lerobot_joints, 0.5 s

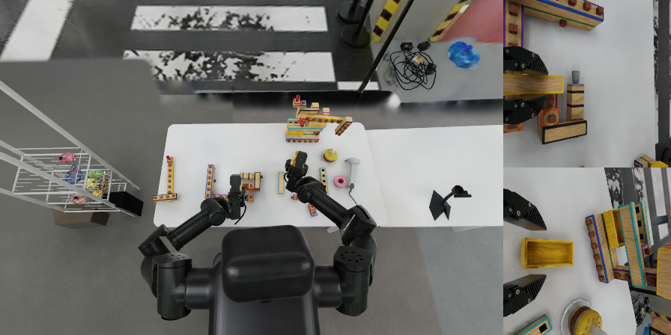R joints -36 -31 63 -77 -83 5 -55, 571 -228 64, 67 -23 -71, -33 -94 -1, 69. L joints -21 35 -55 -107 77 28 62, 426 90 79, 59 -3 -80, -5 -100 0, 31. Camera 47 22 1337, 37 0 -93, -2 -100 -1
{"right_j1.pos": -36.4, "right_j2.pos": -31.5, "right_j3.pos": 62.8, "right_j4.pos": -77.2, "right_j5.pos": -82.6, "right_j6.pos": 4.9, "right_j7.pos": -55.1, "right_grip.pos": 65, "left_j1.pos": -21.2, "left_j2.pos": 34.7, "left_j3.pos": -54.6, "left_j4.pos": -106.8, "left_j5.pos": 77.3, "left_j6.pos": 28.2, "left_j7.pos": 62.2, "left_grip.pos": 29}

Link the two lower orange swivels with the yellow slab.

{"right_j1.pos": -36.4, "right_j2.pos": -31.5, "right_j3.pos": 62.8, "right_j4.pos": -77.2, "right_j5.pos": -82.6, "right_j6.pos": 4.9, "right_j7.pos": -55.1, "right_grip.pos": 66, "left_j1.pos": -20.9, "left_j2.pos": 34.7, "left_j3.pos": -55.1, "left_j4.pos": -105.9, "left_j5.pos": 76.4, "left_j6.pos": 27.4, "left_j7.pos": 61.4, "left_grip.pos": 0}
